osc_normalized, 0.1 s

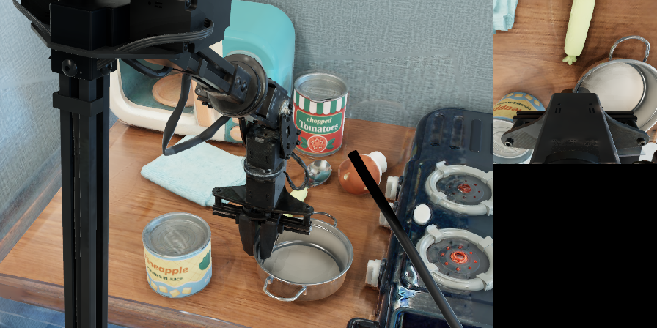R 291 -21 34, -1 1 -100, 4 -100 -1, 9. Camera -222 -189 536, 75 27 -60, 34 -94 0

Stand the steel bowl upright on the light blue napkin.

[-0.007, 0.002, 0.040, -0.004, -0.003, 0.001, 1.00]
